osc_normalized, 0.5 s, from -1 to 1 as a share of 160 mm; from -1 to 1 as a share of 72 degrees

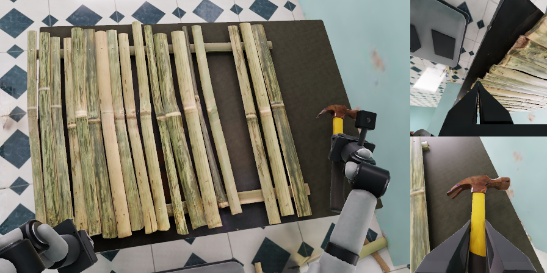R 481 -445 54, 65 -18 -74, -28 -96 -1, 26. L 286 218 60, 12 -31 -94, 91 41 -2, 0. Camera 229 98 870, 33 -20 -92, -13 -98 16

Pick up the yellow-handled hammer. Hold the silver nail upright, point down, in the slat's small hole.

[-0.005, 0.008, 0.057, 0.002, -0.001, -0.001, 1.00, 0.013, -0.010, -0.002, -0.002, -0.010, -0.007, 1.00]
